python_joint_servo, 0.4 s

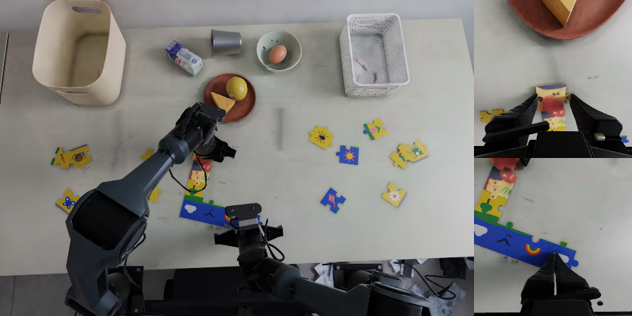R joints 76 106 -46 -40 32 103, 156 -20 16, 38 6 -92, 10 -99 -2, 0. L joints -32 126 -85 -1 56 -12, 350 84 19, 0 0 -100, -32 -95 0, 62. Camera 156 7 834, 21 -1 -98, -1 -100 0
right.servo_j([1.321, 1.858, -0.807, -0.693, 0.556, 1.802])
right.gripper.move(0.000)
left.servo_j([-0.550, 2.204, -1.491, -0.025, 0.977, -0.211])
left.gripper.move(0.062)

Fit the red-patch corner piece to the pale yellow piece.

right.servo_j([1.320, 1.874, -0.815, -0.673, 0.567, 1.786])
left.servo_j([-0.556, 2.211, -1.485, -0.027, 0.966, -0.214])
left.gripper.move(0.060)
